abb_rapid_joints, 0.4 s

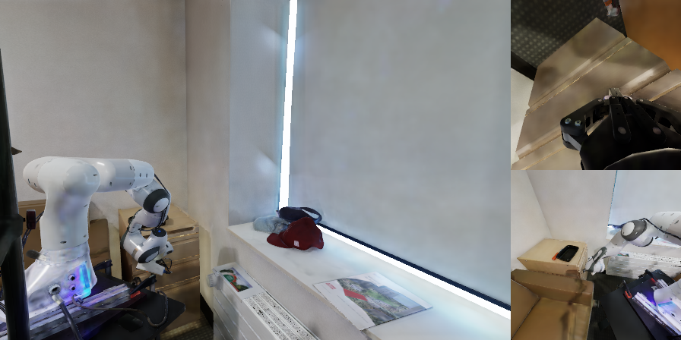R joints -2 95 27 -82 -4 190 -30, 575 299 -234, 24 44 -86, -46 84 30, 1. Camera -399 -800 540, 89 43 -13, 44 -90 2
MoveAbsJ [-1.9,94.9,27.2,-81.9,-3.5,189.9,-30.2], vmax, fine, tool0;
g_MoveTo 0.5;

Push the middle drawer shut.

MoveAbsJ [0.3,85.0,22.4,-93.3,0.8,192.0,-26.5], vmax, fine, tool0;
g_MoveTo 0.3;
